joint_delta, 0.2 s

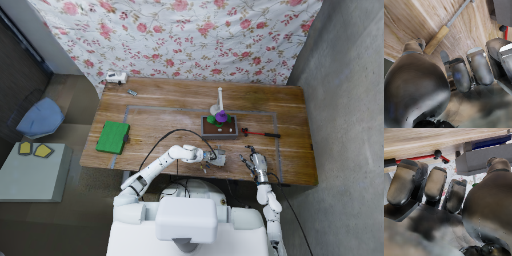R joints -89 -27 12 -90 -36 32 -26, 434 -307 76, 63 72 -28, -76 51 -41, 48, tips 27 -130 248, 26 -191 248, 29 -143 144, 51 -139 138, 63 -148 117. L joints 34 20 48 -105 83 -50 -35, 372 -146 53, 33 2 -94, 19 -98 5, 35, tips -46 146 230, -43 192 229, -14 157 133, 6 159 130, 24 168 117. Camera -83 -30 1392, 45 3 -89, 4 -100 -1

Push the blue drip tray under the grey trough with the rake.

R500500500500500500500499t500500500i500500500l500500500 L536546448428458513456507t499499500i500501500
